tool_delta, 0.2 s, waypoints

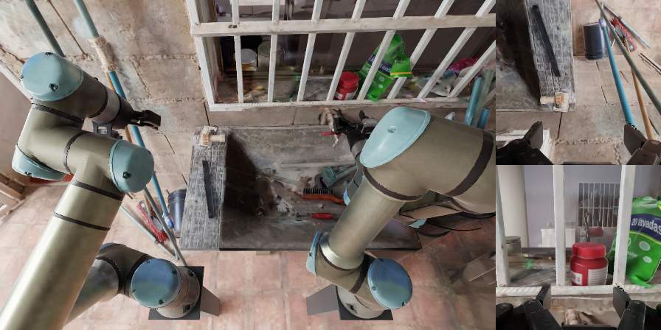R 344 681 639, 2 16 99, 100 0 -2, 70. L -307 533 468, 2 89 45, -100 0 4, 88. Camera 947, -2 85 53, 100 2 0

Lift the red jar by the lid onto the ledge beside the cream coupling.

R520518548503508499501
